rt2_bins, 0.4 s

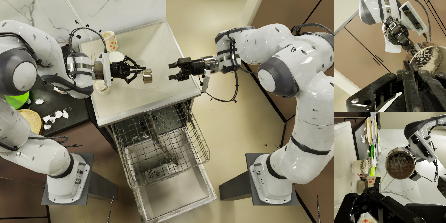R 414 8 198, -21 98 0, 0 0 100, 88. L 420 126 215, 12 -99 -11, -78 -3 -63, 7. Camera -191 17 1051, 42 0 -91, 0 -100 0

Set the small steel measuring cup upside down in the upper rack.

0 128 128 128 128 128 128 0 128 112 128 119 131 132 255
